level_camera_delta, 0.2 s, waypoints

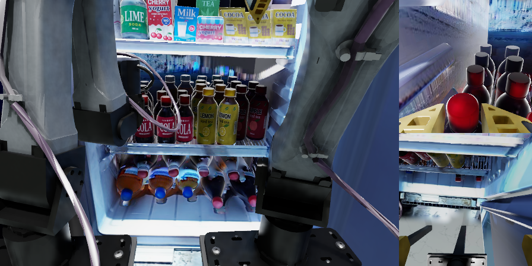R 142 -23 450, -7 88 47, 99 2 11, 93. L -192 159 600, -39 3 92, 92 3 38, 27. Camera 280, 2 38 93, 100 -5 0

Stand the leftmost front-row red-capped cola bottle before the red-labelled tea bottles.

L500480464504496500483
